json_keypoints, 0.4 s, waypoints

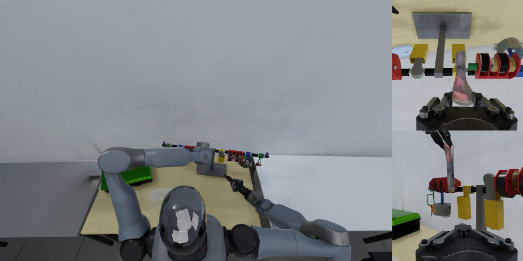R 408 -219 215, 71 70 0, 70 -71 0, 0. L 498 -79 403, 66 -7 -74, 14 99 4, 33. Camera -111 -51 1242, 68 2 -74, 0 -100 -3
{"right": {"points": [322.5, -303.4, 215.6, 400.9, -212.0, 215.3, 414.9, -226.2, 215.4]}, "left": {"points": [418.3, -70.9, 492.5, 501.8, -52.5, 404.2, 494.1, -104.9, 402.0]}}

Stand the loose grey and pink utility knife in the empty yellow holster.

{"right": {"points": [322.5, -303.6, 215.2, 400.7, -212.1, 215.1, 414.8, -226.3, 215.1]}, "left": {"points": [461.2, -72.6, 488.0, 542.1, -74.1, 398.9, 539.0, -93.9, 398.6]}}
